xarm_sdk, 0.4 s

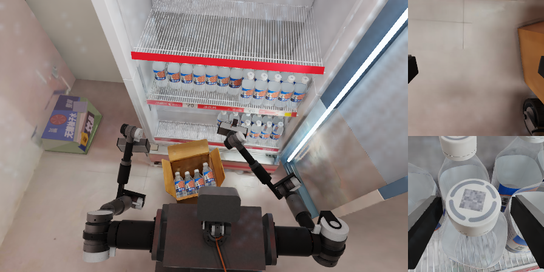R 658 -130 466, 78 -21 -59, -26 -97 0, 46. L 467 411 398, 1 -1 -100, 0 -100 1, 82. Camera -99 44 1679, 48 0 -88, 4 -100 2
right.set_servo_cartesian([657.9, -130.4, 466.0, -179.9, -53.6, -15.0])
right.set_gripper_position(482)
left.set_servo_cartesian([466.7, 410.7, 397.7, 179.2, -0.7, 0.2])
left.set_gripper_position(849)

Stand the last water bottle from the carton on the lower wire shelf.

right.set_servo_cartesian([608.9, -97.2, 489.6, -184.6, -50.2, -6.8])
right.set_gripper_position(477)
